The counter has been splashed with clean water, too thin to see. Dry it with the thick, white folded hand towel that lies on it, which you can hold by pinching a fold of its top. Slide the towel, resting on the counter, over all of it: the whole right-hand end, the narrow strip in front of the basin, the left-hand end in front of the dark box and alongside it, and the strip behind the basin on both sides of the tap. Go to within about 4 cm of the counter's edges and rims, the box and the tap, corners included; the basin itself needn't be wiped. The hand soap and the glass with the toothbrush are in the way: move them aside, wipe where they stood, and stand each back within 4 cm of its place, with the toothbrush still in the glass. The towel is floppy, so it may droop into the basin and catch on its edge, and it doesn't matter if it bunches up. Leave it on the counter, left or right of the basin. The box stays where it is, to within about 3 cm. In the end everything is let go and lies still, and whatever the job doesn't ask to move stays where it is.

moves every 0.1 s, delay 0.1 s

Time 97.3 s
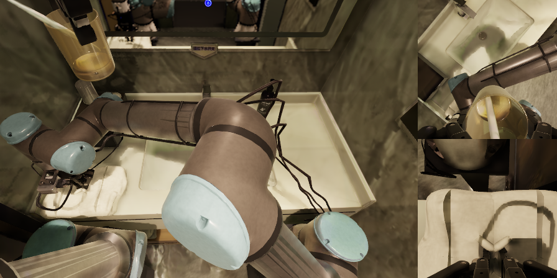C553 R399673327500600500400500495015 L453543330501600500566500425072

R495501499
R495501499
R496500499
R497500500
R498500500
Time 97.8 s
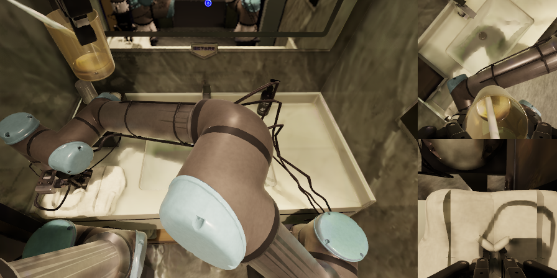C553 R397673327500600500400500495015 L453543330501600500566500425072

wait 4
R500500505
R500500511
R500500517
R500500522
R500500525
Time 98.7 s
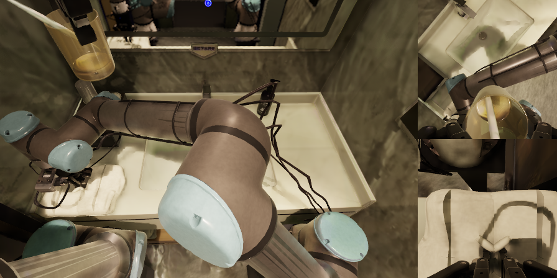C553 R397673329500600500400500495015 L453543330501600500566500425072

R500499526
R500499526
R500499526
R499500526
R499500526
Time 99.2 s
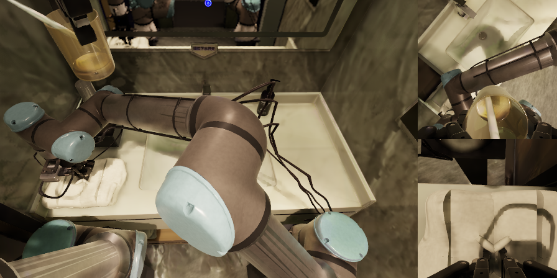C553 R397673336500600500400500495015 L453543330501600500566500425072

R499500526
R499500526
R500500526
R500500526
R500500527
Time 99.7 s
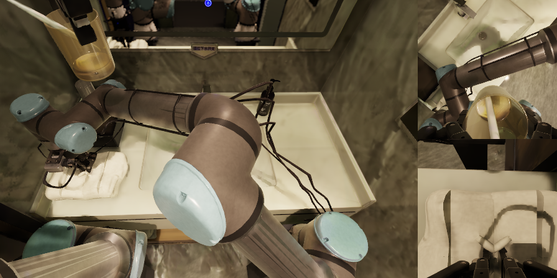C553 R396673344500600500400500495015 L453543330501600500566500425072

R500501527
R500501527
R500501526
R506500520
R512500515
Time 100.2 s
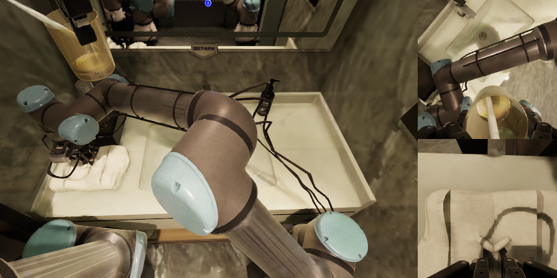C553 R396673351500600500400500495015 L453543330501600500566500425072

R518500509
R522500506
R525499504
R526499503
R526498502
